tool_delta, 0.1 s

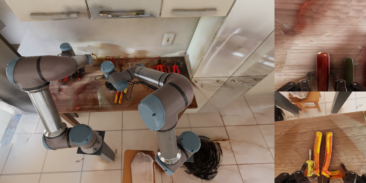R -152 951 586, 8 99 11, -99 7 8, 71. L -511 1023 795, -1 100 0, -100 -1 -3, 45. Camera 1047, 0 86 51, 100 0 0

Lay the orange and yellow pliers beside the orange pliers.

R501499536500500500499 L504498460502500500499
